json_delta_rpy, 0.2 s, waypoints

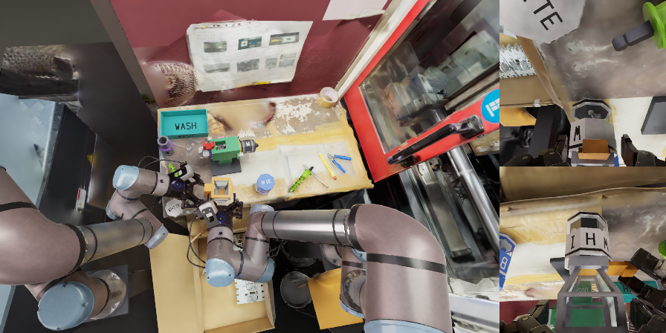R 257 -4 128, 83 -12 -55, 15 99 1, 88. L 286 54 72, -12 -75 -65, 99 -15 -1, 61. Camera 63 10 982, 32 -15 -94, -17 -98 10

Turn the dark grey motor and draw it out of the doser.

{"right": {"position": {"x": -41.1, "y": -2.9, "z": 60.0}, "rotation": {"roll": -1.2, "pitch": 6.9, "yaw": -4.6}, "grip": 0.85}, "left": {"position": {"x": 2.6, "y": 14.8, "z": 10.0}, "rotation": {"roll": -0.2, "pitch": -0.5, "yaw": -0.3}}}
